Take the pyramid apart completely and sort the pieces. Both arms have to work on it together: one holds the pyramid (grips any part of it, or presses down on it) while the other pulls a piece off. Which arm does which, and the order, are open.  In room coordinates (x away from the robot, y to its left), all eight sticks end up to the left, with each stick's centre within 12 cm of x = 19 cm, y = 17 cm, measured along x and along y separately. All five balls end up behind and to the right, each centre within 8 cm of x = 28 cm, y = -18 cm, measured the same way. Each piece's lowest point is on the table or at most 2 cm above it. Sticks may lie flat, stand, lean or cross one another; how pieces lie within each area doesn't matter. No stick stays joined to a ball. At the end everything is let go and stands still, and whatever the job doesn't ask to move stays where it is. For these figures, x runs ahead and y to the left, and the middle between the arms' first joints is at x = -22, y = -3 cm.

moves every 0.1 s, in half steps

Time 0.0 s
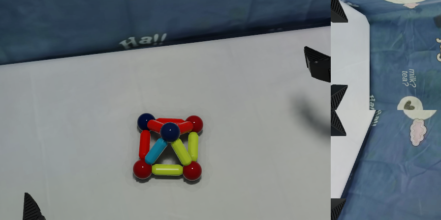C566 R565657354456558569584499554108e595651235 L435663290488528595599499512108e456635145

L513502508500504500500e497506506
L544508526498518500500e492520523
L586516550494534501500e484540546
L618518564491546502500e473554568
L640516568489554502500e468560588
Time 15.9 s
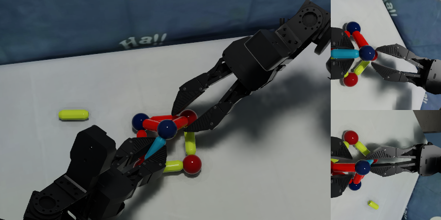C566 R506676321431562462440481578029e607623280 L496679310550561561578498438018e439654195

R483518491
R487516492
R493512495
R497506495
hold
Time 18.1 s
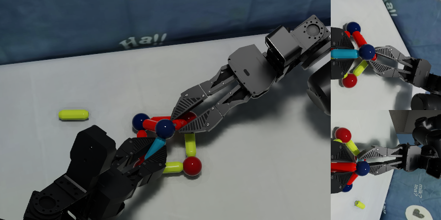C566 R504677319419530449444486581018e591631281 L496679310550561561578498438018e439654195

R495506505480502509490
R501494504485502505490
R503480507489502506490
R503456505504500499490
R499444504515500486490
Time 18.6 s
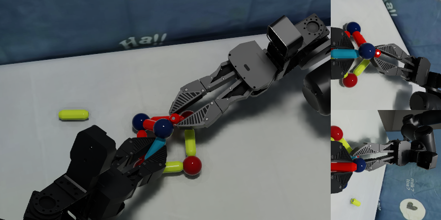C566 R503672321418525449446491583018e589631281 L496679310550561561578498438018e439654195

R505460497512498490490e570468505
R503486492e525482507
R503504494
hold
R499498504
R499498504
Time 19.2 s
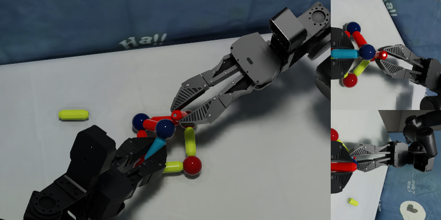C566 R504669320419529449444489582018e597628282 L496679310550561561578498438018e439654195

R500498502
hold
hold
R475466504501506494490
R452432509502510488490
R440438503506508489490
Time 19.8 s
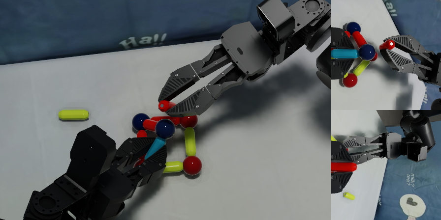C566 R498661322418533454449492586018e601624283 L496679310550561561578498438018e439654195

R433464500504506491490
R436482494501506492490
R432488496501506492490
R428498495501506492490
R428502493501506492490e462512507
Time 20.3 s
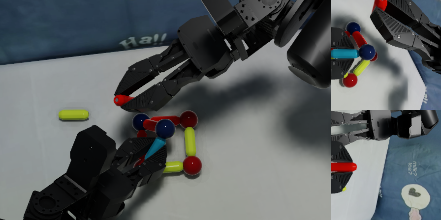C566 R481659322418541461455495589018e597623286 L496679310550561561578498438018e439654195

R432508494501508492490e460514505
R430512495501508494490
R434516494501506492490
R434522494501508492490
R436528496501508492490
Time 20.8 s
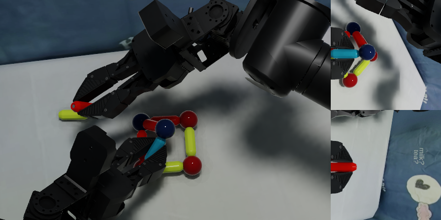C566 R464664321418548468462497592018e587625287 L496679310550561561578498438018e439654195

R438532493502506490490
R442538495502508490490
R444542494501508492490
R448546493499508492490
R454552494500510490490
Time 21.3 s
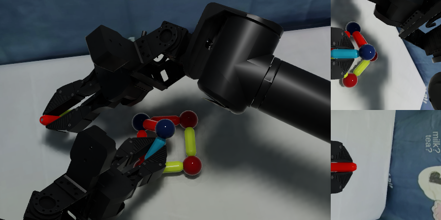C566 R451674320420554474468498595018e576627287 L496679310550561561578498438018e439654195

R458558494500510488490
R473542493499506492490
R485524495
R489520502
R492514501500500498514
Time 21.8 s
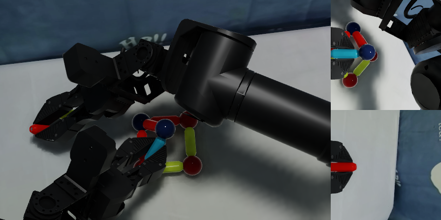C566 R445683319422558478473500596018e568629286 L496679310550561561578498438018e439654195

R496506497500500498513
R500498500500500500510
hold
R506478503
R511458504
